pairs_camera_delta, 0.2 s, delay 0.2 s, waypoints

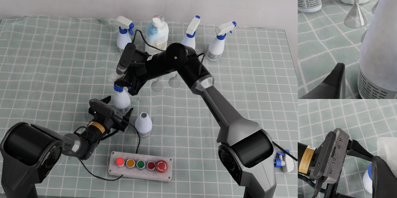R -80 -59 751, -75 20 63, 25 -79 56, 26. L -100 22 895, 45 -58 68, 87 46 -19, 82. Camera 861, 3 -44 -90

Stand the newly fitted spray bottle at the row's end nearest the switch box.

R: position x=-5 y=-2 z=+12 rotation rx=+6.4 ry=+5.8 rz=-7.5 grip=-11 | L: position x=+6 y=-10 z=+8 rotation rx=+0.0 ry=-0.2 rz=-0.4 grip=-1
